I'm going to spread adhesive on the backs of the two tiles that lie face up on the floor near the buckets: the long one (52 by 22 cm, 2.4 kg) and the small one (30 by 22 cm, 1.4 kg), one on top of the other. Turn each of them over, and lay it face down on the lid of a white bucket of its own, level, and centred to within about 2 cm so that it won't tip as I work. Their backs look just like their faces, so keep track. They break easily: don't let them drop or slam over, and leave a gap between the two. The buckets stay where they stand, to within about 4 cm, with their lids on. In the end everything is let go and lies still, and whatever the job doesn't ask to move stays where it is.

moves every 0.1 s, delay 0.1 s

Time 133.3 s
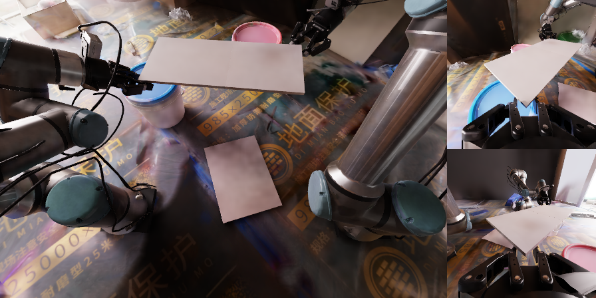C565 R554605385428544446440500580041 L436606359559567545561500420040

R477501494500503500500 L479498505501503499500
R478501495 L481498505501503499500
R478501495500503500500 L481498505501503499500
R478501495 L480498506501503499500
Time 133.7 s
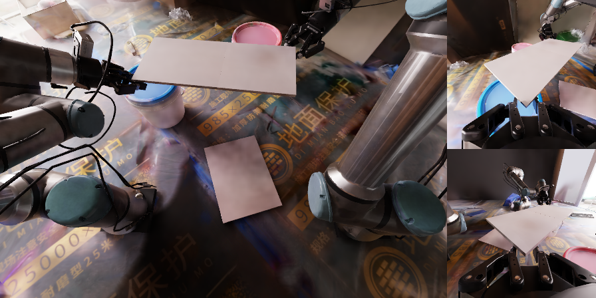C565 R549605384427544447441500581041 L431607361560567543559500419040

R477501494499503500500 L480498506501504499500
R477502494500503500500 L479499506501504499500
R476502494500503500500 L479499506501504499500
R476502494500503500500 L479499506501504499500
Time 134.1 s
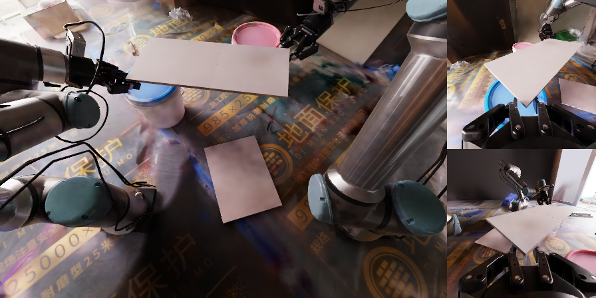C565 R544606383426544449443500582041 L425607362561567542557500418040

R478502495500503501500 L481499506501503499500
R478502495500503501500 L481498506501503499500
R478502495500503501500 L481499506501503499500
R477502495500503500500 L480499506500503499500
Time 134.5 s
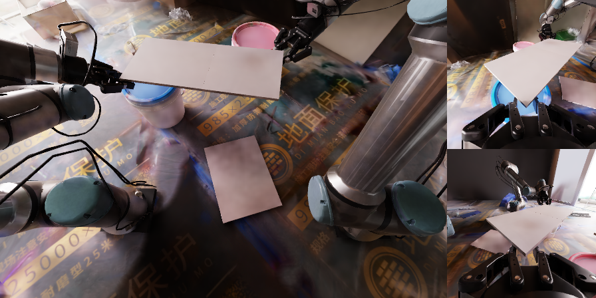C565 R538607382425544451445500584041 L419608363562567541555500416040

R477502495500503500500 L479499506500503499500
R476502494500503500500 L479499507500503499500
R476502494500503500500 L479499507501504499500
R478501495 L481499507501503499500
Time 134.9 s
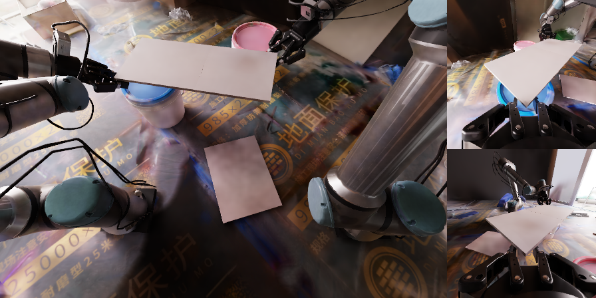C565 R534608381424544452447500585041 L415609365562568539553500415040

R477501495500503500500 L481499507501503499500
R477501495500503500500 L480499507501503499500
R476502494500503501500 L480499507501503499500
R476502494500503501500 L479499507501504499500
